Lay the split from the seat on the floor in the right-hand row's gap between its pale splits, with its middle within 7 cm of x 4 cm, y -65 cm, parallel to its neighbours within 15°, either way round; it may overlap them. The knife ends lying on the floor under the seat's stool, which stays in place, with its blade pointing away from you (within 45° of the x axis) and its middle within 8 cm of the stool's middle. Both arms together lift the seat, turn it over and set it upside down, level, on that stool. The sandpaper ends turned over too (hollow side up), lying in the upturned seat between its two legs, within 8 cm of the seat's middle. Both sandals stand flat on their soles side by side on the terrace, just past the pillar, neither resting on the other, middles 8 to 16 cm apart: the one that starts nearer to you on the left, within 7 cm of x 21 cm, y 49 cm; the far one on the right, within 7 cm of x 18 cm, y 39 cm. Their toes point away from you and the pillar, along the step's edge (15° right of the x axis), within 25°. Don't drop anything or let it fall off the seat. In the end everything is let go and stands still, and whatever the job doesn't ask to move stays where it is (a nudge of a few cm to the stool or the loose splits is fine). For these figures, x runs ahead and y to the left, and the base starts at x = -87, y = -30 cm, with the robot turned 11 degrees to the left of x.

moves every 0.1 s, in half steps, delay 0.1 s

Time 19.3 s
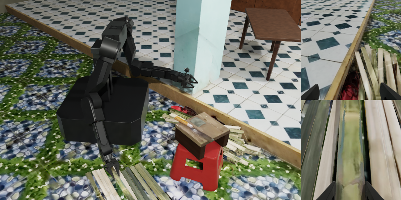C534 R450837533542562434416500446033e402745603 L585768697586517453452499412069e473755751

R492554499e490556501 L500562500e500560502
R490548501e484550502 L500552502e500556504
R496544502e486548501 L500546502e500552504
R494544505e488544501 L500542504e500548504
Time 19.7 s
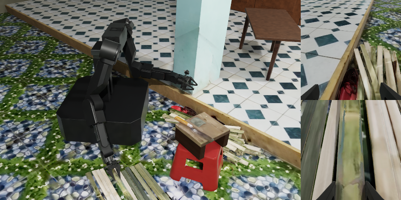C534 R451840533542562433415501448033e403748603 L585772696586518452452499412069e473758751

R492544505e492542501 L500536504e500544504
R490540503e494538501 L500532504e500540504
R490536503e492534501 L500528504e500536504
R490532503e492530501 L500526504e500532504
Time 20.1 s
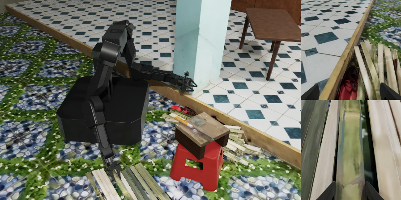C534 R451843533542561433415501447033e402751603 L585776696586518453452499412069e473761751

R490528503e492526501 L500520504e500528504
R490526503e494522501 L500516504e500524504
R490522503e494518501 L500512504e500520504
R492518503e494514501 L500508504e500516504
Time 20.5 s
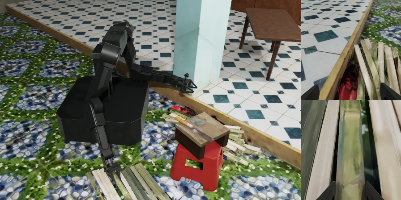C534 R451845533542561433415501447033e402754603 L585778696586518453452499412069e473764751

R492514501e494512501 L500506504e500514504
R492510501e492510501 L500508504e500512504
R500508500e496512500 L500508504e500514504
R496512500e496512500 L500508504e500514504
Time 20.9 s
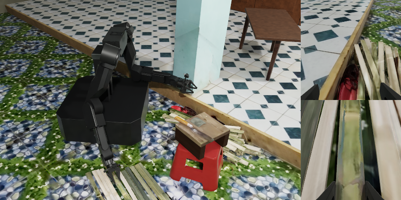C534 R450847533542562434415500447033e402755603 L585779696586518452452499412069e473765751

R492512501e494512501 L500508504e500514504
R496510500e496512500 L500506504e500512504
R494508501e496508500 L500504504e500510504
R492508503e494506501 L500502504e500508504
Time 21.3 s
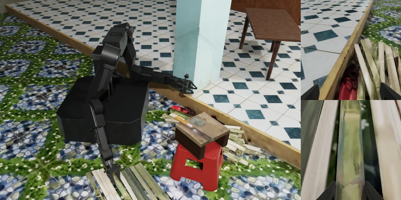C534 R450847533542562434415500447033e402756603 L585780696586518452452499412069e473766751

R492508503e494506501 L500502504e500508504
R492508503e494506501 L500502504e500508504
R492508503 L500502504
R492508503 L500502504
R494506503 L500502504
R498506502
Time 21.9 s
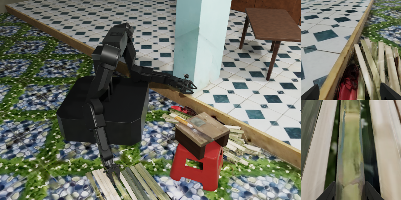C534 R449848533542562433415500447033e402756603 L585780696586518452452499412069e473766751

R498504502
R498504502
hold
hold
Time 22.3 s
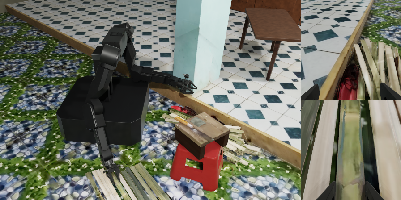C534 R449848533541562433415499447033e402756603 L585780696586518452452499412069e473766751

hold
R500502502500500500514
R500502500500500500514
R500502500498500500513
hold
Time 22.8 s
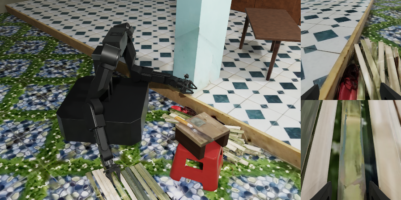C534 R449848533541562433415499447043e402756603 L585780696586518452452499412069e473766751

hold
hold
hold
R502468502
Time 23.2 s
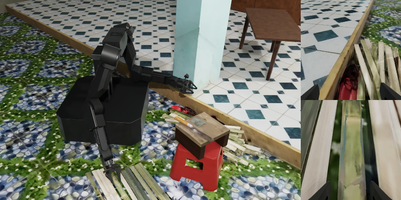C534 R449848533541562433415499447044e401756603 L585780696586518452452499412069e473766751

R502434502
R508378503497496494500
R504352502497498494500
R533330505491494491500
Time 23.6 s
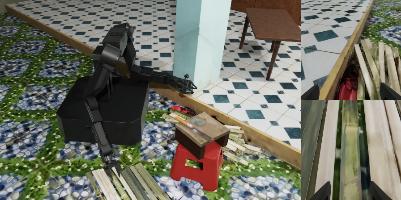C534 R447832534538566435415498448044e391752608 L585780696586517453452499412069e473766751

R557326513489492489500
R581338531489490487500
R590346540489488487500
R595360549489486487500
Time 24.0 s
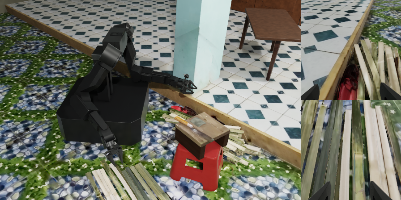C534 R456807536542562433416499446044e381747613 L585780696586517452452499412069e473766751

R597364551489486489500
R600370555491486489500
R608372560491484487500
R614368557489486485500e545532486
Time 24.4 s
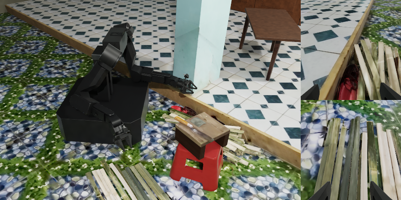C534 R471784544547557433419498441045e382748614 L585780696586517452452499412069e473766751

R614362555489484485500e558536476
R612360554491484485500
R605360552489486485500
R610368556489484485500
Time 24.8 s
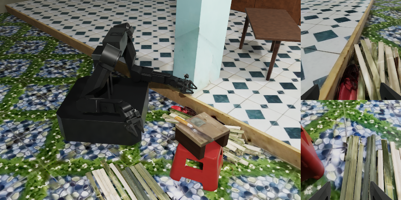C534 R489761554554551433423498436045e394754609 L585780696586517452452499412069e473766751

R612374560491484487500
R623400565495486492500
R635422572500488496500
R638468575508490503500
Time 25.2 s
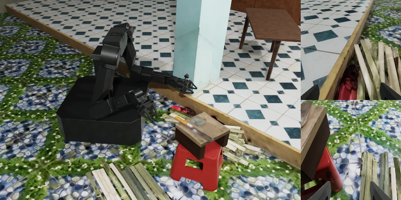C534 R510741564559547435427497432045e417760601 L585780696586517452452499412069e473766751

R633502572513494507500
R613530564515496511500
R598534559515496511500
R566524536509498509500e573510549
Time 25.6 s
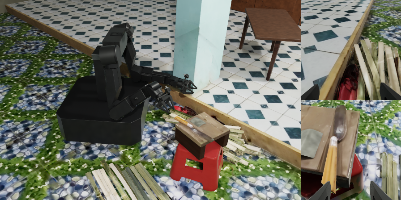C534 R533739576559554439429499430045e446763604 L585780696586517452452499412069e473766751

R549518530509498507500e555510549
R524514518506500503500
R508506501
hold
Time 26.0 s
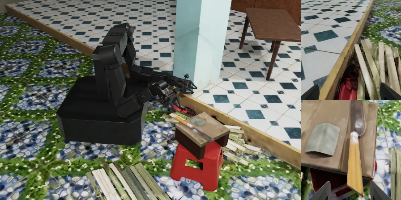C534 R542742582557559443430499429045e456765611 L585780696586517453452499412069e473766751

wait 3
R506522481500502500510
R515542464500502500510
R517564464502500504506
R513568469
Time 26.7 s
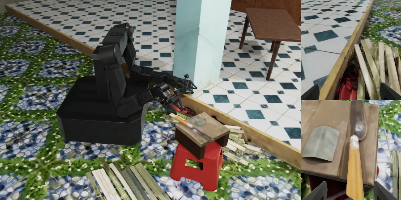C534 R545745578559557443430500429053e455765611 L585780696586517453452499412069e473766751

R506566479e483510514
R503560486e485510515
R500540496
R499526508
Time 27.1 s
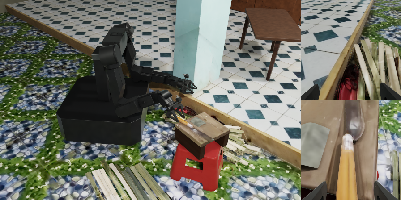C534 R547753573558557441429499429053e453765611 L585780696586517453452499412069e473766751

R497514508
R497512508
R497512508
R497512508
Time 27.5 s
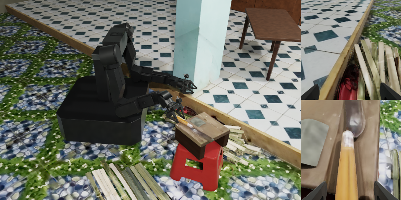C534 R547755573557558442429499429053e453765611 L585780696586517453452499412069e473766751

R499510506
R500506502
R500502502
hold
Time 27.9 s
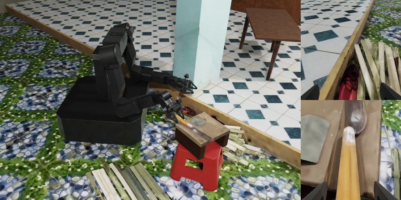C534 R547756573557558442429499429053e453765612 L585780696586517453452499412069e473766751

R500502500500500500460
R500502500500500500460
R500502500500500500460
R500502500500500500475
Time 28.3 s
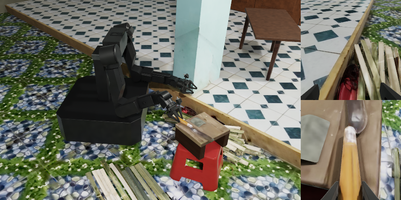C534 R547756574557558442429499429026e453765612 L585780696586517453452499412069e473766751

R500502500500500500475
R500502500500500500475
R498472500
R498442500
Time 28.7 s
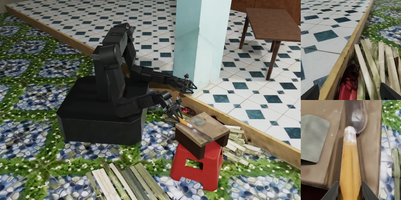C534 R546756574556560443430499429026e452765611 L585780696586517453452499412069e473766751

R466430497498496496490
R437424494493492491490
R385440491491490491490
R353472492493486495490
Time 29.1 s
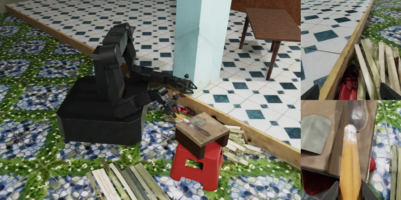C534 R535748576559562448434501425026e442764608 L585780697586517453452499412069e473766751

R341480495491484495490
R343476493489486493490e308468492
R347472496489486493490e304446506
R345478498491486495490
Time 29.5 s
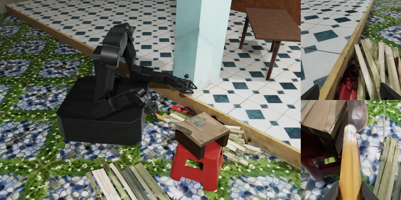C534 R508750576565561455442502418026e411760607 L585780697586517453452499412069e473766751

R345486500492484499490
R345494496490484501490
R367534498492482503490
R381578499495482507490
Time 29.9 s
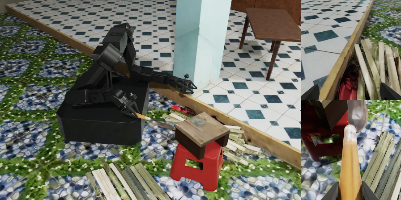C534 R476751579574558465458499409026e371736614 L585780696586517452452499412069e473766751

R425628493503484510490
R456654484503486514490
R491662491505482510490
R506662497505480510490
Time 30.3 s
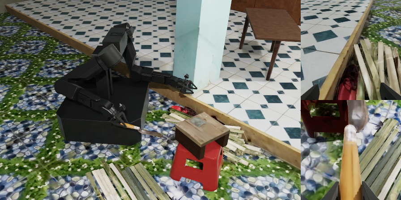C534 R464777578574563475469498405026e361726619 L585780696586517452452499412069e473766751

R511658491503480508490
R511658493505480508490
R507660493503478510490
R507660491503480510490
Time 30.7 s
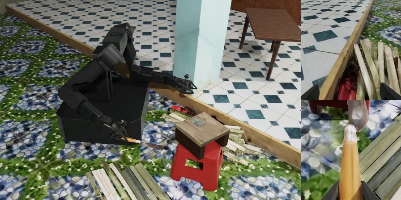C534 R465803579574566485482498402026e368733612 L585780696586517452452499412069e473766751

R523648492503482508490e584564450
R539638490501484506490
R565604490500490502490
R583578490500492500490
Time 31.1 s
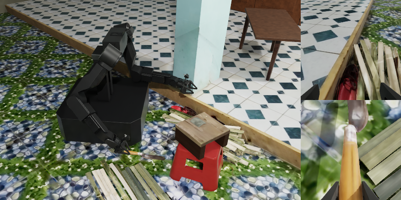C534 R468831579572569495493499400026e382744604 L585780696586517452452499412069e473766751

R599546488499494494490
R607534488499498492490
R613520487497498490490
R615516489497500492490
